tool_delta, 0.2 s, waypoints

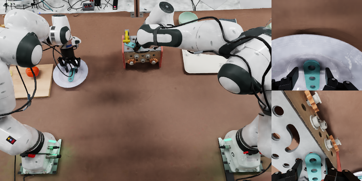R -10 880 725, -36 92 16, -42 -1 -91, 52. L -436 1031 652, -3 91 -41, 100 1 -5, 57. Camera 1049, -2 90 44, 100 2 0

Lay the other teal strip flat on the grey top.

R500500500500500500501 L500499498499500500501
